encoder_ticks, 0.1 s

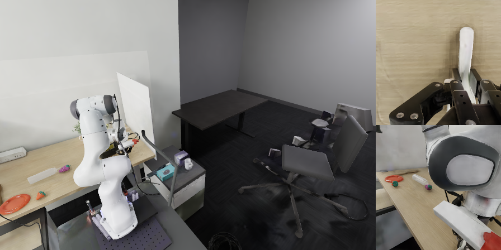R joints -13 23 -13 -133 9 155 -35, 456 -241 21, -3 -1 -100, 0 100 -1, 19. Camera -762 91 958, 68 -56 -48, -64 -77 0
1895,2314,1901,539,2152,3806,1650,19

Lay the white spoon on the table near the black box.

1876,2314,1917,535,2178,3823,1616,0
